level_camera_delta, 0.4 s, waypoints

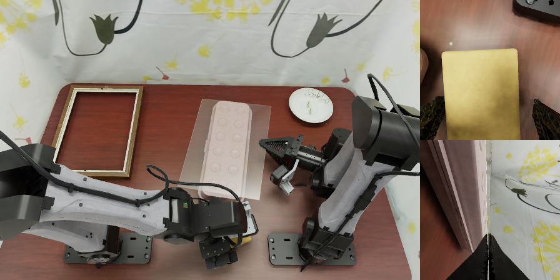R 146 658 372, -89 10 44, -10 -99 2, 2. L 39 709 147, 39 92 8, 23 -2 -97, 94. Camera 732, 0 86 50, 100 -1 0

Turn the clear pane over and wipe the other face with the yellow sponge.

R500500500500500500498 L505496504502499500500
